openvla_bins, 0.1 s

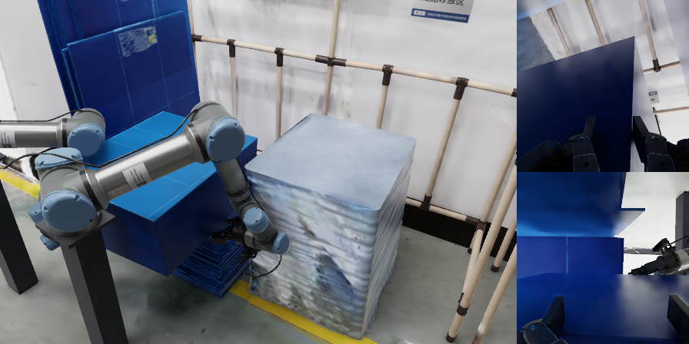R -164 210 1640, -79 -11 61, -58 46 -67, 87. L -590 103 1781, 72 -55 41, -69 -63 35, 36. Camera 1463, 1 -84 -54

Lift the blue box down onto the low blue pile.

129 132 131 128 128 128 254 128 132 130 128 128 128 104
